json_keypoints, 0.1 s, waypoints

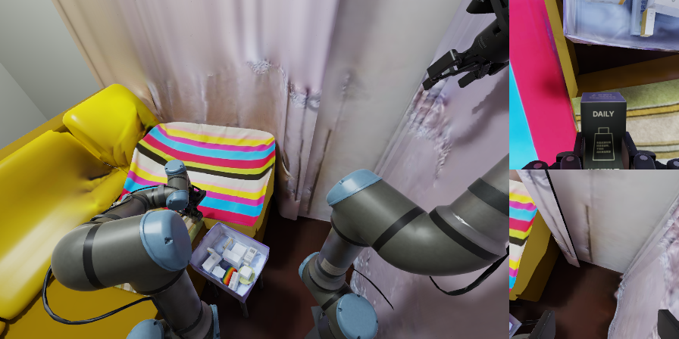R 365 -525 729, 48 -1 -87, -2 -100 0, 87. L 515 250 96, -1 0 -100, -86 52 1, 34. Camera -111 -17 977, 70 -5 -71, -10 -99 -3
{"right": {"points": [307.2, -523.8, 834.4, 366.2, -470.9, 729.5, 364.5, -578.4, 729.4]}, "left": {"points": [515.6, 250.3, 215.5, 491.7, 264.1, 95.7, 537.5, 236.4, 95.3]}}

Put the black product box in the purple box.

{"right": {"points": [307.2, -523.8, 834.4, 366.2, -470.8, 729.5, 364.5, -578.4, 729.5]}, "left": {"points": [432.2, 129.9, 193.0, 409.1, 145.1, 73.2, 453.9, 115.4, 72.8]}}
